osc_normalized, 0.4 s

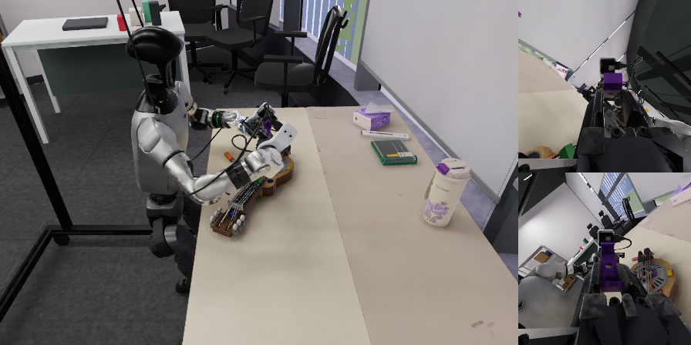R 292 -15 218, -2 100 -2, 72 0 -69, 22. L 290 10 215, 38 -84 39, -72 0 70, 22. Camera 257 -963 768, 1 81 -59, 100 -2 0

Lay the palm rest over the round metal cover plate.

[0.001, -0.001, 0.002, 0.000, 0.000, 0.000, 0.15, -0.002, 0.000, 0.000, 0.000, 0.003, -0.009, 0.85]
